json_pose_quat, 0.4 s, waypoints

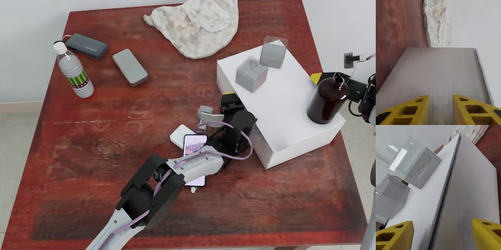R 598 -335 127, 55 83 -12, 50 -45 -74, 54. L 562 -72 80, 99 11 -13, 13 2 99, 21. Camera 4 -14 847, 51 7 -86, 3 -100 -6
{"right": {"position": [0.598, -0.335, 0.127], "rotation": [0.523, -0.748, -0.054, -0.405], "gripper": 0.054}, "left": {"position": [0.562, -0.072, 0.080], "rotation": [0.440, 0.499, 0.561, 0.493], "gripper": 0.021}}

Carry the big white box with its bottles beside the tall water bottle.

{"right": {"position": [0.598, -0.323, 0.127], "rotation": [0.527, -0.747, -0.062, -0.400], "gripper": 0.053}, "left": {"position": [0.559, -0.078, 0.098], "rotation": [0.457, 0.502, 0.551, 0.485], "gripper": 0.020}}
